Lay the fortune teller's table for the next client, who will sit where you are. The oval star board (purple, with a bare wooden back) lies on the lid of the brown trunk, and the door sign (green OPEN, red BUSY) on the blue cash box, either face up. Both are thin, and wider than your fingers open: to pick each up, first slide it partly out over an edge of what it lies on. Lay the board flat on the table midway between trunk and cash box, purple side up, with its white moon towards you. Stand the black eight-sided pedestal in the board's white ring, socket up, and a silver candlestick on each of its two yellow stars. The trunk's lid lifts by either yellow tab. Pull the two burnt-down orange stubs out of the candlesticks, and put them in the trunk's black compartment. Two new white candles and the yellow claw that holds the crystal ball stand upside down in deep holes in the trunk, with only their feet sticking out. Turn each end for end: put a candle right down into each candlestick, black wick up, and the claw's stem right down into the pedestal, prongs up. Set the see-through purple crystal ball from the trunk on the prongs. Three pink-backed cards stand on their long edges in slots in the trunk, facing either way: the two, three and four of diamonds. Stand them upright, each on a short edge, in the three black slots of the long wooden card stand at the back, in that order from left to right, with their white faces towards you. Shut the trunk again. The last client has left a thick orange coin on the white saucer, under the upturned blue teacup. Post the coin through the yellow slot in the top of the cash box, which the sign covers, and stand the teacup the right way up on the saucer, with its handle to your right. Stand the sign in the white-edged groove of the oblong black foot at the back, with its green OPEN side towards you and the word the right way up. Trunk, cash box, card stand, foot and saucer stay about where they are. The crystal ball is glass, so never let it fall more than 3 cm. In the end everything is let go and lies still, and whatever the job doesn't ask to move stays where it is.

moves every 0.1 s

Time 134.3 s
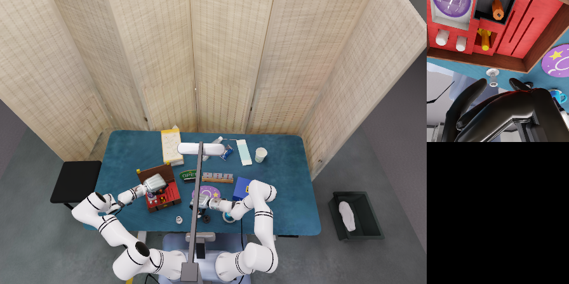C556 R480833354475579444414508550023e553730342 L427815377536589471576491564027e383718323

R523493529499502498490 L505488486493492493500
R522494528500502499490 L505488487493491493500
R523497529502503499490 L505487487494490493500
R522498527501504500490 L505488487494490494500
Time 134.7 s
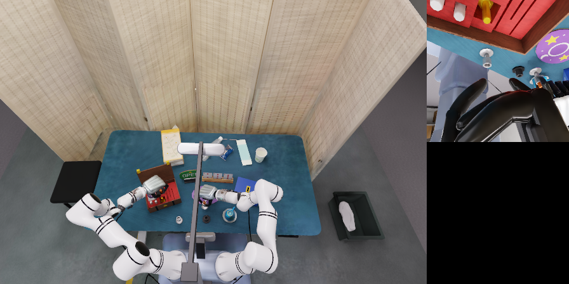C556 R489832365473579445417510555023e559727341 L429810372548582468566490574027e381713320

R523500527502504500490 L505488487495489494500
R524503527504504500490 L506488487495489494500
R523504526504505501490 L506488487495489494500
R519506523504505503490 L505489488496489495500
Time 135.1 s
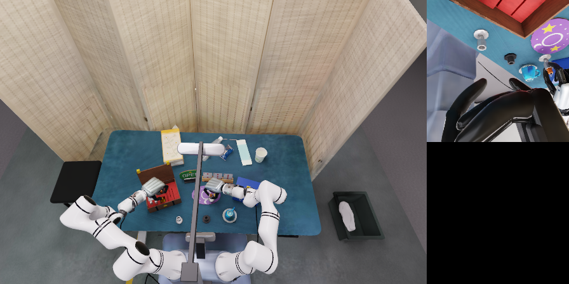C556 R499833377469581450421507561023e563730339 L432805367559576472553490584027e380708316

R516507518503505503490 L504491489496490495500
R513507513502504502490 L504492491497492496500
R509505512502503502490 L503493494498493497500
R504502506 L502496497499496498500
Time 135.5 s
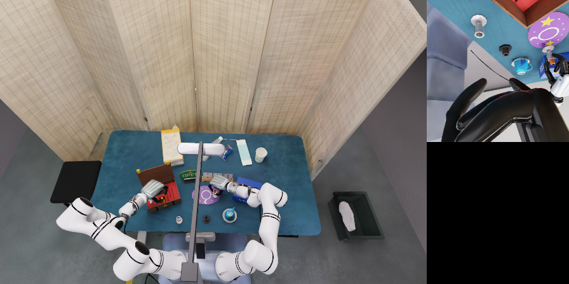C556 R504836383464582455425503566023e565735338 L433802364565572475544491589027e379706314

R502504503502501501490 L501497497500497499500
R501506503 L501497497500497499500
R501506503 L501497497499497498500
R500505503501500501490 L500498498499497498500
